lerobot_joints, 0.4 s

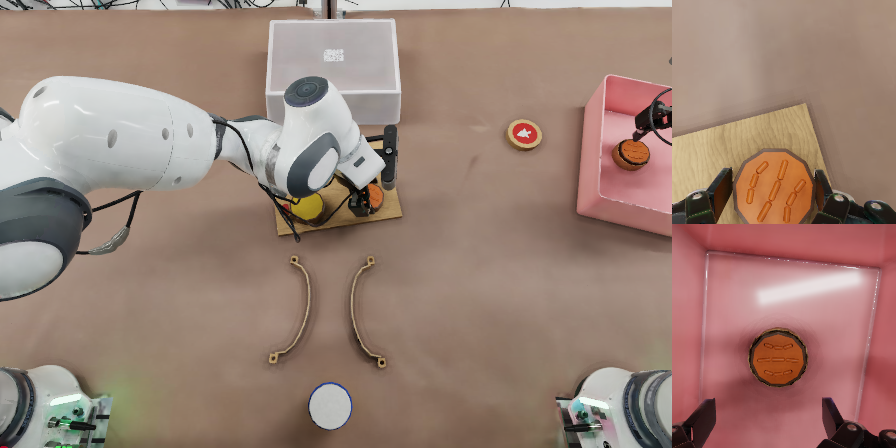R joints -26 14 8 -129 -4 144 -5, 514 -683 102, -1 1 -100, -14 -99 -1, 84. L joints -46 46 -9 -94 -19 154 60, 420 -85 30, -3 -36 -93, -99 10 0, 66. Camera 19 -15 867, 37 1 -93, 0 -100 0
{"right_j1.pos": -26.3, "right_j2.pos": 14.3, "right_j3.pos": 8.4, "right_j4.pos": -129.3, "right_j5.pos": -3.9, "right_j6.pos": 143.6, "right_j7.pos": -5.1, "right_grip.pos": 99, "left_j1.pos": -46.4, "left_j2.pos": 46.5, "left_j3.pos": -9.0, "left_j4.pos": -93.6, "left_j5.pos": -19.2, "left_j6.pos": 153.6, "left_j7.pos": 60.4, "left_grip.pos": 78}

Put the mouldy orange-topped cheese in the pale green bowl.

{"right_j1.pos": -20.5, "right_j2.pos": 9.7, "right_j3.pos": 15.2, "right_j4.pos": -127.9, "right_j5.pos": -4.8, "right_j6.pos": 138.0, "right_j7.pos": -0.4, "right_grip.pos": 100, "left_j1.pos": -46.0, "left_j2.pos": 43.4, "left_j3.pos": -8.9, "left_j4.pos": -94.8, "left_j5.pos": -19.3, "left_j6.pos": 151.2, "left_j7.pos": 60.1, "left_grip.pos": 78}
